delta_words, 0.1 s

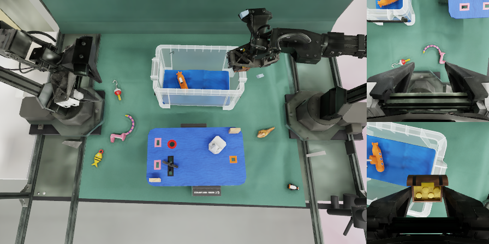R 185 668 409, -16 94 28, 98 12 17, 50. L -244 561 273, 43 91 -1, -1 0 -100, 52. Camera 873, -1 95 30, 100 1 0

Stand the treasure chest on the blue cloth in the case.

R left 42 down 1 away 5 tipnear 2 cw 4 tipright 2 close 43 L right 0 open 1
